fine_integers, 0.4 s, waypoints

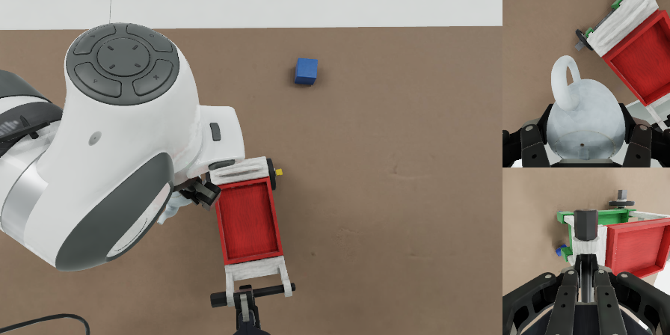R 302 12 256, 41 5 -91, 90 13 41, 14. L 489 117 328, -18 11 -98, -56 -83 1, 73. Camera 454 0 873, 12 0 -99, -1 -100 0
30220,1173,25577,18526,21276,4563,1403,48906,11670,32828,-29409,9046,3161,7264

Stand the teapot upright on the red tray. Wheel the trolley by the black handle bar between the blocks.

30243,1154,25480,18430,21299,4654,0,45171,5259,33954,-29657,8044,3190,3247
